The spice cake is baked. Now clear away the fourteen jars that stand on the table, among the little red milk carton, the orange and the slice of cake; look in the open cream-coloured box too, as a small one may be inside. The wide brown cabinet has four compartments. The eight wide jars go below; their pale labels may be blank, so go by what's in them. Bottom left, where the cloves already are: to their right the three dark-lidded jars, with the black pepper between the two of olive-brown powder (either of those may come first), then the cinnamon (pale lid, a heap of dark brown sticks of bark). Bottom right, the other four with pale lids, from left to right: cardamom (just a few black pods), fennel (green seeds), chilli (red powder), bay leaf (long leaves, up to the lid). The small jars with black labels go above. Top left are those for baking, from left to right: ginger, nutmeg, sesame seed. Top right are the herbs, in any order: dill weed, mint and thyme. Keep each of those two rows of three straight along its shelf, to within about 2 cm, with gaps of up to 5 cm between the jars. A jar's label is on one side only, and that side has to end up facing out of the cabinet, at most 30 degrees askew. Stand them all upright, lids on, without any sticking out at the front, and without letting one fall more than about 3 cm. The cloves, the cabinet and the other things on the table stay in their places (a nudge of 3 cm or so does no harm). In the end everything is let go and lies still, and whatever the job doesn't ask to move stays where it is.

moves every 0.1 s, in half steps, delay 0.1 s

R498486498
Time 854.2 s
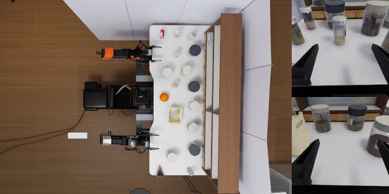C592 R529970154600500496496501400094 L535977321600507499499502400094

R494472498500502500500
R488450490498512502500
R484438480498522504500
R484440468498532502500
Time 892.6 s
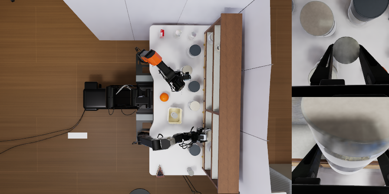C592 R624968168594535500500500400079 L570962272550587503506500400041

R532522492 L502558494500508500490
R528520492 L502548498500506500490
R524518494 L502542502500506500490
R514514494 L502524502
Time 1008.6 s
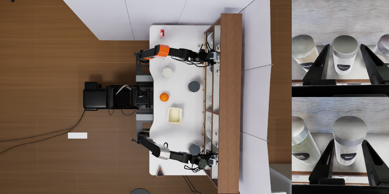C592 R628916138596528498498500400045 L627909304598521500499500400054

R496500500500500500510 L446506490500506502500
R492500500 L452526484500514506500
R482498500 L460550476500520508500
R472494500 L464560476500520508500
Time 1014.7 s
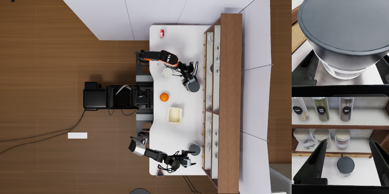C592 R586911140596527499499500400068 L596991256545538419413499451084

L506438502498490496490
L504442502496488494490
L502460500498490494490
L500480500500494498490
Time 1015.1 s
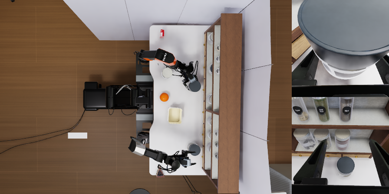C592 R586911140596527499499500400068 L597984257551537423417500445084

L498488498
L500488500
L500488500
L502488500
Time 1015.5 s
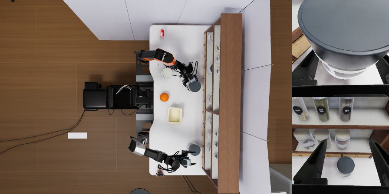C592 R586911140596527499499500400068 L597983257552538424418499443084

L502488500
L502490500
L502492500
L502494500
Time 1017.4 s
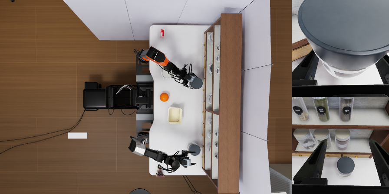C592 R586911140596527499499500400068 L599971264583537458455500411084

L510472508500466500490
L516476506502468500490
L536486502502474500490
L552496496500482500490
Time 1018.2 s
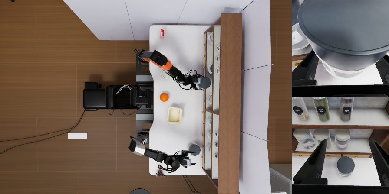C592 R586911140596528499499500400068 L613966264592535482481499402084

L562522498
L556518498
L548518498
L540516498
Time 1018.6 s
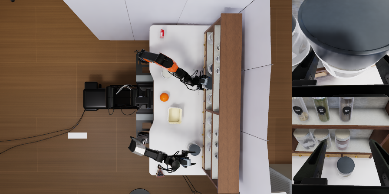C592 R586911140596528499499500400068 L626969263592535482481499402084

L524514500
L520512500
L520510500
L516510502
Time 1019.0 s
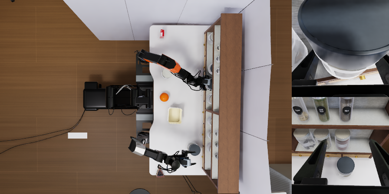C592 R586911140596528499499500400068 L631971262592535482481499402084

L514510502
L514510500
L514512500
L512514502
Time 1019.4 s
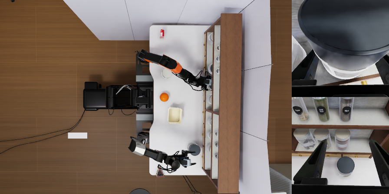C592 R586911140596528499499500400068 L633971262592535483482499402084

L510516502
L508516502
L506514502
L504508502
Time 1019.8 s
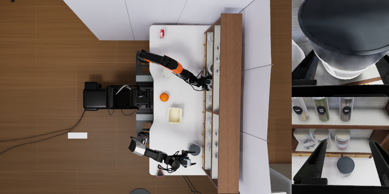C592 R586911140596528499499500400068 L634973262592536483482500402084

L502506502
L502504502
L502506502
L502506502
L502506502
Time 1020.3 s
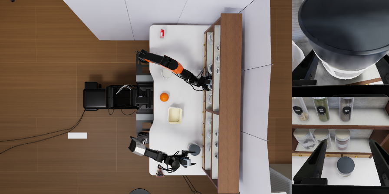C592 R586911140596528499499500400068 L635973262592536483482500402084

hold
hold
hold
R500504500 L500502500500500500514
R500510500 L500500500500500500510
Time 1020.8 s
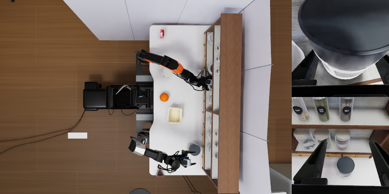C592 R586912140596528499499500400068 L635974262592536483482500402085

R500522498500500502500 L490500502500500502507
R500532498498500504500 L478500504
R498542498498500506500 L460494506
R498548498500502506500 L446492508
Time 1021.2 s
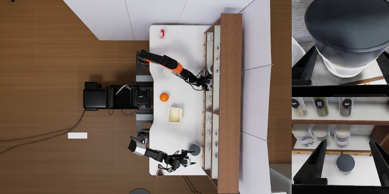C592 R586918139595531499499500400068 L632972263592535483482500402092

R498552498500502506500 L436488512
R498552498500500506500 L430484518
R498552498500500506508 L434484534
R498550498500500506508 L440484542
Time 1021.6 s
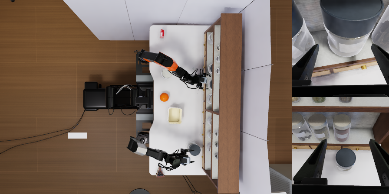C592 R586927139594534499499500400070 L622969266592535483482500402092

R498552498500500506510 L448484552
R500552496500502506507 L456484558
R500552496500502506509 L460484564
R500552496498500506506 L460486564502500504500
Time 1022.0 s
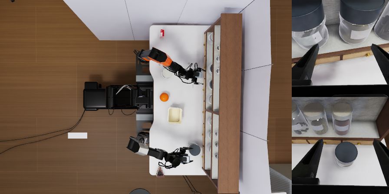C592 R586938139593538499499500400084 L612964277592535482481500402092

R500556496498500508509 L460486566
R500556496500502508507 L462486566
R500556496500502508500 L462488566
R500556496500500508500 L462490566
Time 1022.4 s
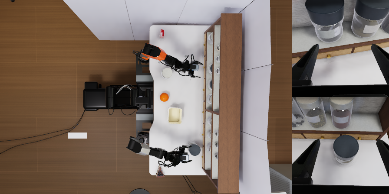C592 R585947138591541499499499400092 L605959290592536482481500402092

R502552496500500508500 L462488566
R502548496502500506500 L462488566
R502542496500500506500 L464488566
R500540496500502506500 L464488566
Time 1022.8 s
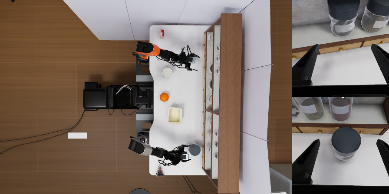C592 R585955138590544499499499400092 L599956301592536482480500402092

R502534496 L466490562
R502532498500500506500 L468492556
R502528498 L472494548
R502524498 L476496542498498502500
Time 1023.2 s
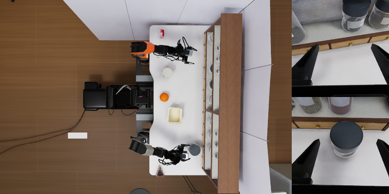C592 R585961138588547499500499400092 L593953313592536482481501402092

R502518498 L484500524
R500516498 L486502520
R502516498500502504500 L486504518
R502514498 L488502516
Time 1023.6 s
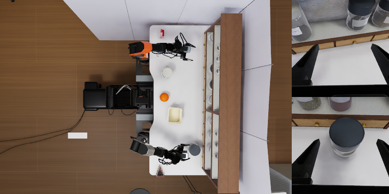C592 R585963137588547499499499400092 L591951317592535482481500402092

R502512498 L490502514
R502512498 L490502512
R502512498 L490500512
R502514500 L490500512
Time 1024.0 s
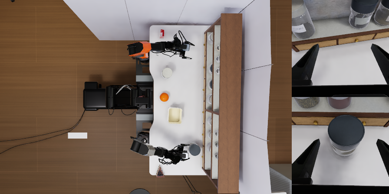C592 R585965137588548499499499400092 L589951320592536482481500402092

R500514500 L490500512
R500510498 L494502508
R502508498 L494502506500500500500
R502506498500500502500 L494502506
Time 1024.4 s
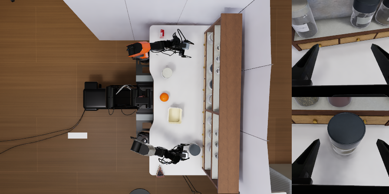C592 R585966137588548499499499400092 L588951322592536482481500402092

R502508500 L494502504
R502504498 L496504500
L496506498
L498506498
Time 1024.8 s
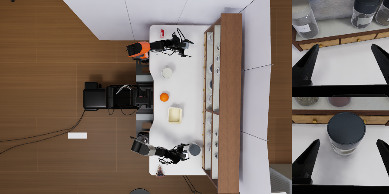C592 R585967137587548499499499400092 L588950323592535483481501402092

R502504498 L498506498
L498504498
L498504500
hold
hold
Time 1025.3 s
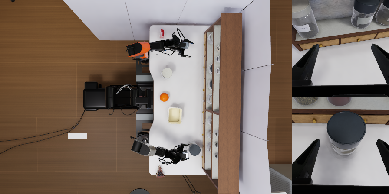C592 R586967137587549499499500400092 L588951323592536482481500402092

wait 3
R514512500
R528524500
R542540502
R548550504
R544548506502498506500
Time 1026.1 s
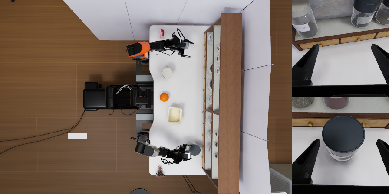C592 R593971136588547497498498400092 L588951323592536482481500402092

R538546506502498506500
R528532504
R518520504
R510508504
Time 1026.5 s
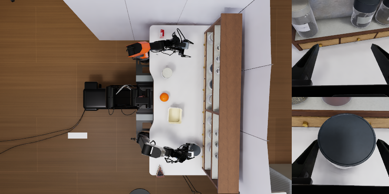C592 R597978136587550498498499400093 L588951323592536482481500402092

R504502504
R502500504502500500478
R502498504502500498478
R502488504502500498486
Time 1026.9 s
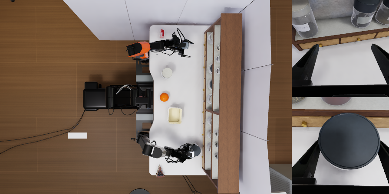C592 R598978136586550498498499400086 L588951323592536482481500402092

R502476504500500498486
R502472504500500498486
R502470504
R504468504
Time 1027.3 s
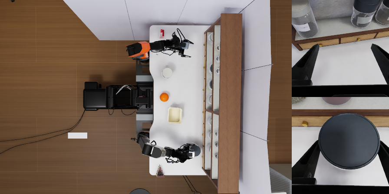C592 R598977136585552498498500400086 L588951323592536482481500402092

R504468508
R502472512
R502474514
R502478512
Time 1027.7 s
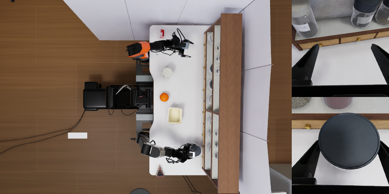C592 R598975137585552498498500400086 L588951323592536482481500402092

R504480510
R504482506
R502484504
R502486504
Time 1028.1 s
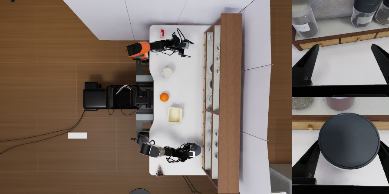C592 R598974138586552498498500400086 L588951323592536482481500402092

R502486504
R502488504
R502488502
R502492500
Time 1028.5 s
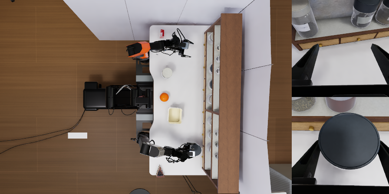C592 R598973138586551498498500400086 L588951323592536482481500402092

R502496500
hold
hold
R500500510
R500498520
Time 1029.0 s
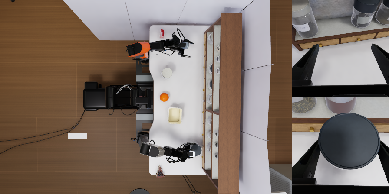C592 R598972139587550498498500400086 L588951323592536482481500402092

R500498544
R500496562
R500496576
R498496580
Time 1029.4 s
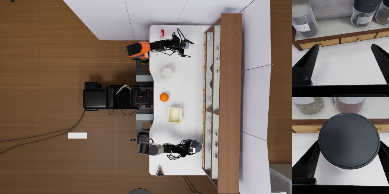C592 R599971148587550497496500400086 L588951323592536482481500402092

R498498582
R498498582
R500496582
R500496580
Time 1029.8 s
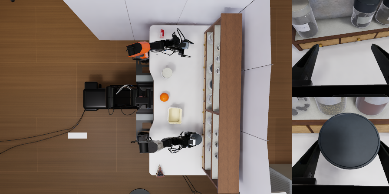C592 R599970163587550497496500400086 L588951323592536482481500402092

R500498580
R502500580
R502502580
R500504580
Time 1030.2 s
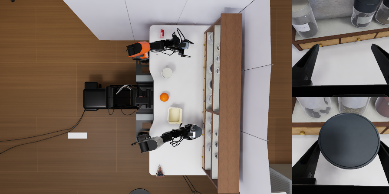C592 R599968175587549497497500400086 L588951323592536482481500402092

R500506580
R502506580
R502508580
R500508580
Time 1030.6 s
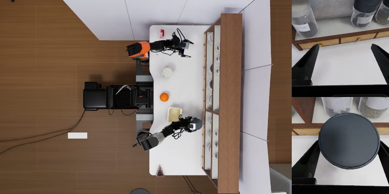C592 R599967190587548498497501400086 L588951323592536482481500402092

R500508580
R500508580
R500510580
R500512578
